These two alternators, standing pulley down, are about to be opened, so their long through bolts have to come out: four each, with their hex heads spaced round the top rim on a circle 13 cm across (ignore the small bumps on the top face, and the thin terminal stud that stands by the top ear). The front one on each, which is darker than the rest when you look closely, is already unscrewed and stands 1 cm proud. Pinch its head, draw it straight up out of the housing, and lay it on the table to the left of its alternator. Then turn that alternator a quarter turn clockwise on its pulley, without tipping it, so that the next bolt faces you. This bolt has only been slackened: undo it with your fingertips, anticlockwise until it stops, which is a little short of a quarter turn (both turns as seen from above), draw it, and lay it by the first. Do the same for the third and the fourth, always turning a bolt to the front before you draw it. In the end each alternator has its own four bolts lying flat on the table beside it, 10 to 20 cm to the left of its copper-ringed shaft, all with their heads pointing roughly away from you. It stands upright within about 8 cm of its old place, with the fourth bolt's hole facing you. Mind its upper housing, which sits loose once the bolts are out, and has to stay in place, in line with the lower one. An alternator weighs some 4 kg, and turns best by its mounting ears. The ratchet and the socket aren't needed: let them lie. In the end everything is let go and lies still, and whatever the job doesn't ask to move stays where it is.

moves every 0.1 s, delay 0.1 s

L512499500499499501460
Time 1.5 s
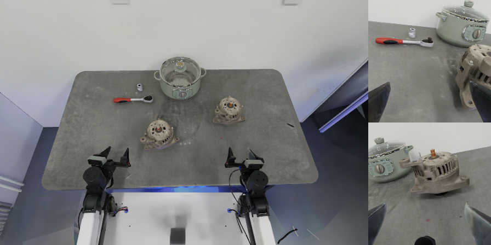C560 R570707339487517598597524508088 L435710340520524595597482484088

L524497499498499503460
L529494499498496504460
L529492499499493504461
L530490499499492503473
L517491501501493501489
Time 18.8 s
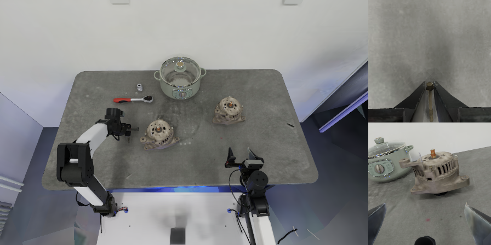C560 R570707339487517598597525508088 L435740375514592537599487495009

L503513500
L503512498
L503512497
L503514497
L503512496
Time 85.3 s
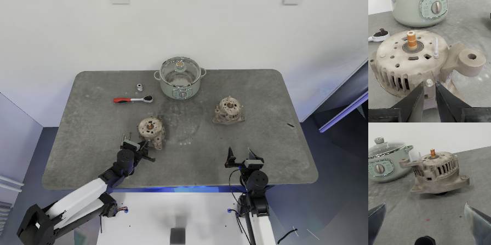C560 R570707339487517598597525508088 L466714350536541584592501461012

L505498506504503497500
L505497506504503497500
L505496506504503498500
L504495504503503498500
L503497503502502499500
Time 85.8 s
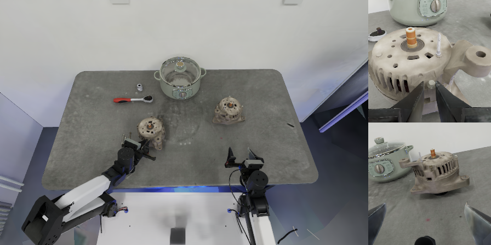C560 R570707339487517598597525508088 L467716352538540584591500459012

L504500503
L503500502
hold
hold
hold
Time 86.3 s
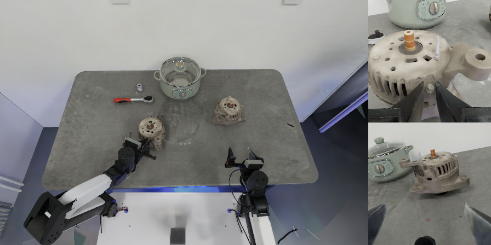C560 R570707339487517598597525508088 L467716353539538584591500458012

hold
L500500501
L501500501501501500500
L501500501500501499487
L500500501500501500487
L500500500500501500492
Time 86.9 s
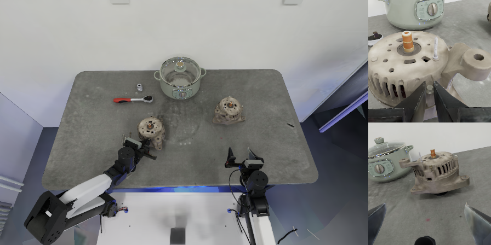C560 R570707339487517598597525508088 L468716354540538584590500457008

L500500500500500500492
L500500500500500500492
L500500500500494500492
L500500500500488500492
L499500501500482500492
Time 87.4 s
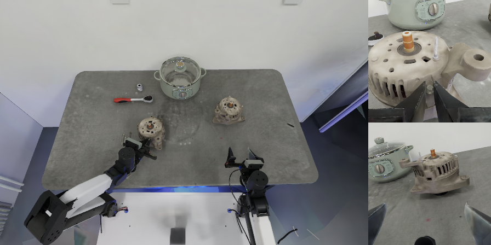C560 R570707339487517598597525508088 L468716354535537586593501462008

L498500501500478499492
L497500501500477499492
L497500501499476499492
L497500500499476499492
L497500500500476498492
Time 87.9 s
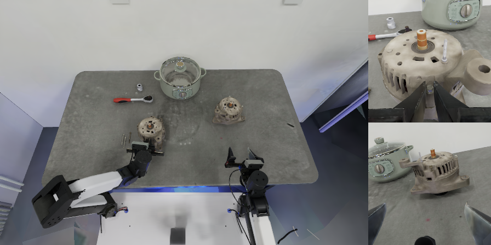C560 R570707339487517598597525508088 L468716354502538593600502496008

L497500499500477498492
L497500499500477498492
L497500499500482498492
L498500499501486498492
L499501499501492498514
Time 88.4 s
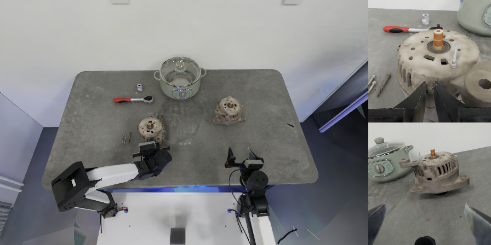C560 R570707339487517598597525508088 L467716354474537589596503527008

L500501499500497498508
L500501500500499497505
L503501501499500497500
L503500501499501497500
L503500501
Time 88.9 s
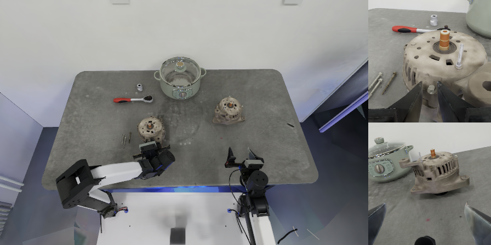C560 R570707339487517598597525508088 L466716354471536588595503530016

L503501500499507497500
L503500501500513498500
L505500501500519499500
L505500501499522500500
L505500501499523500500
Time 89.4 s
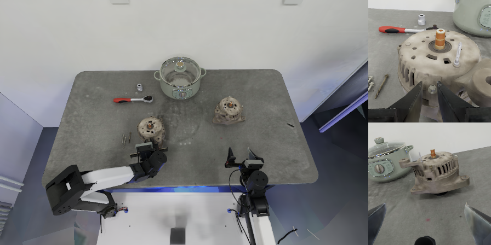C560 R570707339487517598597525508088 L466716353489537592599500512016

L505499501500523500500
L505500500500523501500
L505500500500524501500
L505500499500524501500
L505500498500524501500
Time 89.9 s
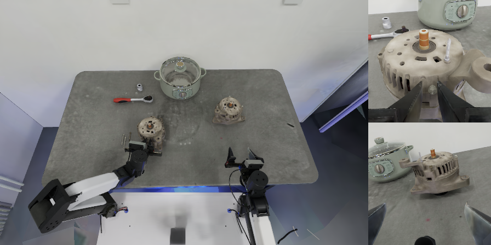C560 R570707339487517598597525508088 L467716354521537590597500477016

L505500499500520501500
L505500499500518500500
L505500499500511500483
L505500498500506500483
L501500499500501500492
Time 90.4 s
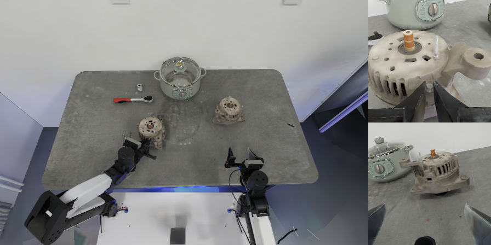C560 R570707339487517598597525508088 L468716354540537584590500457008

L499500500500500500492
L500500500500500500492
L500500500500494500492
L500500500500488500492
L499500500499482500492
L498500500499479499492
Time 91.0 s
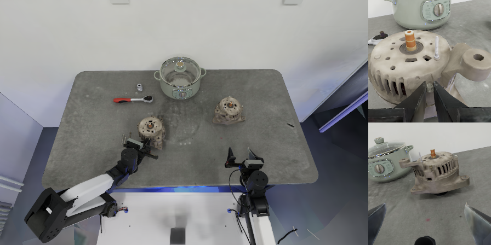C560 R570707339487517598597525508088 L468716354529537588595502468008

L497500500499477499492
L497500500500477498492
L497500500500476498492
L497500500500476498492
L497500499500477498492
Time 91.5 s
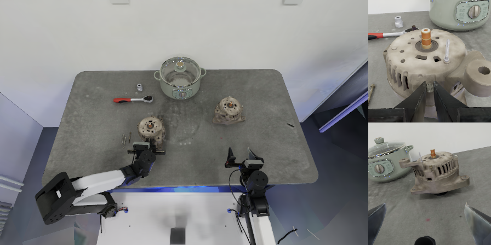C560 R570707339487517598597525508088 L468716354496538593600503504008

L497501499500477498492
L498501499500481498492
L498501499501485498492
L498499499500492497492
L499496499500497497492
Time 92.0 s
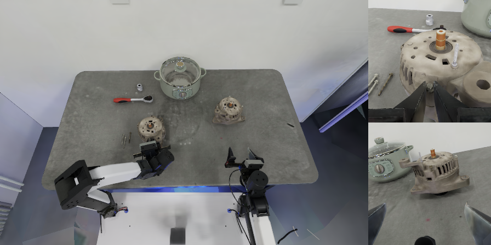C560 R570707339487517598597525508088 L467716354472537589596502529008

L499491499
L501485499
L501480500
L501477500
L501474500
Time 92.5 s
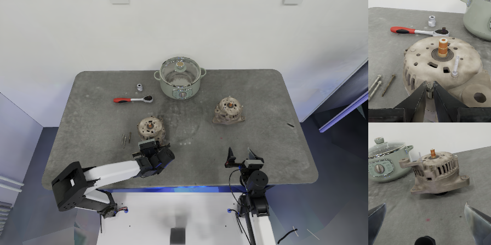C560 R570707339487517598597525508088 L467711354473539588596502529008

L501472500
L500471500
L500472500
L500482500
L500491500
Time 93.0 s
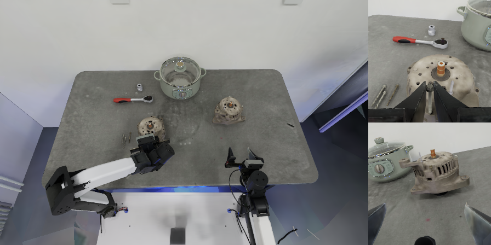C560 R570707339487517598597525508088 L467700354473539588596502529008

L500495500
L501495501
L501495501
L501494501
L501494501
L501494501
L501494501
L501495501
L501496500
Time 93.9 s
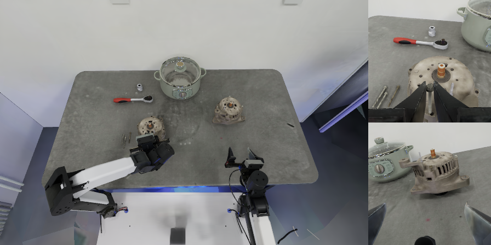C560 R570707339487517598597525508088 L467700354473539588596502529008

L501497500
L500497500
L500498500
L500498500
L500498501
L500498501
L500498501
L499497501
L500497501
L499497500
L499498500
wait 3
L497495496496500500492
L494492492492501500492
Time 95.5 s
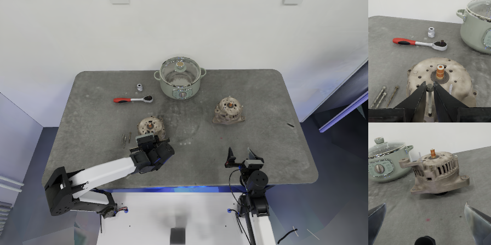C560 R570707339487517598597525508088 L467698354473539588596501529008

L481500492486503499492
L468510493482505498492
L473512496485505499492
L477516499487506499492
L475521503486506499492
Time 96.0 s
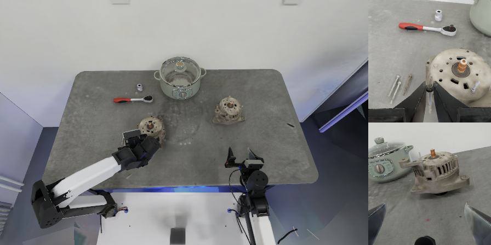C560 R570707339487517598597525508088 L456700351478557579597503525008

L471521505486506498492
L483515504491505498492
L485516505492506498492
L480519509491505497492
L475523511489506497492
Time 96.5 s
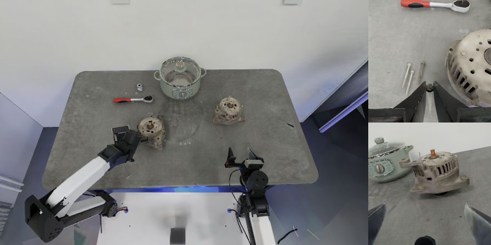C560 R570707339487517598597525508088 L442709354482571569598504521008

L486516508492506497492
L488517509492506497492
L484520512492506497492
L479524514490506497492
L487516511494506497492
